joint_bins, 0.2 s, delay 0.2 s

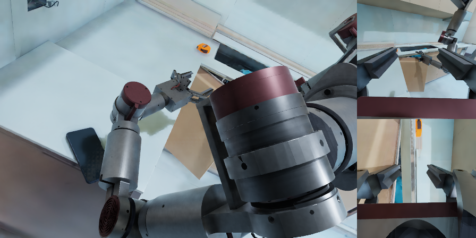R joints 109 -96 -144 -43 -64 105 35, 328 -479 -31, 68 -73 2, -1 2 100, 59. L joints 65 85 -60 -80 -102 46 79, 318 -28 156, 0 -100 -2, -100 0 2, 81. Camera 42 669 621, 28 -69 -66, -70 -62 35

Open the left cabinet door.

126 129 127 125 127 127 127 185 128 128 128 128 128 128 128 255
